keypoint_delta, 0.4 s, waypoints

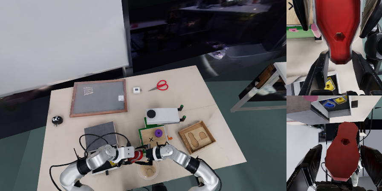R -23 877 158, -89 46 -1, 0 -1 -100, 61. L -59 903 145, 60 80 -4, 10 -13 -99, 34. Camera 1067, 1 87 50, 100 -1 0

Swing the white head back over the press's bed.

R511495500500499503501499494 L494492501498503514502498483
